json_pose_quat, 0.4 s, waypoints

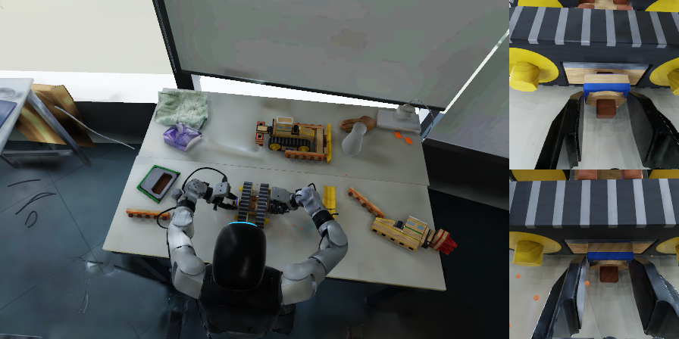R 323 -70 30, 4 72 -69, 100 -7 0, 31. L 331 64 20, -6 -85 -52, -100 5 2, 31. Camera -153 -39 1107, 51 3 -86, 7 -100 0
{"right": {"position": [0.323, -0.070, 0.030], "rotation": [0.271, -0.672, -0.627, -0.286], "gripper": 0.031}, "left": {"position": [0.331, 0.064, 0.020], "rotation": [0.363, 0.604, -0.628, 0.330], "gripper": 0.031}}

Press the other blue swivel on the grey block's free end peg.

{"right": {"position": [0.321, -0.067, 0.032], "rotation": [0.279, -0.664, -0.631, -0.286], "gripper": 0.000}, "left": {"position": [0.338, 0.064, 0.031], "rotation": [0.350, 0.599, -0.630, 0.349], "gripper": 0.000}}
